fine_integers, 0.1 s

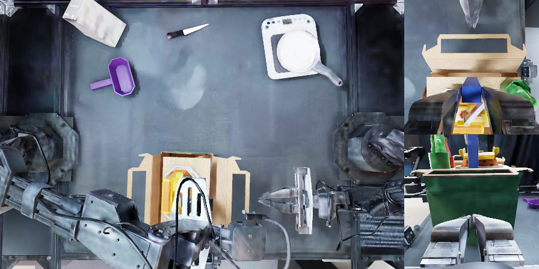R -121 -135 159, 0 100 -3, 100 0 -2, 0. L -117 1 309, 1 -29 -96, -100 4 -2, 22. Camera 2 4 852, 4 1 -100, 0 -100 -1
-12089,-13523,15872,-12397,-12184,-11764,0,-11711,73,30882,20292,-21093,3221,2190

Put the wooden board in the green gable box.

-12069,-13513,15896,-12399,-12165,-11768,0,-11597,297,28509,20214,-20961,3330,0
